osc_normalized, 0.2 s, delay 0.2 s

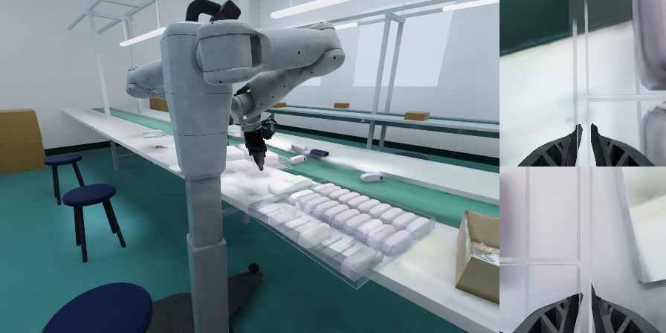R 235 75 75, 23 0 -97, 1 -100 0, 12. L 232 449 76, 31 1 -95, 1 -100 0, 12. Camera -215 -775 395, 41 86 -31, 90 -43 0

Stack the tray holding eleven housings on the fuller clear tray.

[0.317, -0.072, 0.003, -0.003, 0.005, 0.024, 1.00, 0.279, -0.072, -0.005, -0.004, 0.008, 0.022, 1.00]
